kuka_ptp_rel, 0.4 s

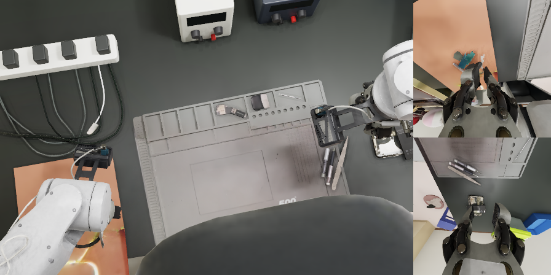R joints 5 -27 -26 -107 -36 -40 56, 342 -301 135, -1 0 -100, 100 6 -1, 44. L joints 76 -49 -46 -108 52 30 -80, 252 227 36, -1 3 -100, -24 -97 -3, 4. Camera 190 26 1078, 17 -3 -99, -16 -99 0

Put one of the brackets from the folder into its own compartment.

R: GRIP(44.7)
L: PTP_REL {A1 -10.25, A2 -6.26, A3 9.15, A4 4.45, A5 1.24, A6 -4.38, A7 -3.19}
L: GRIP(0.0)
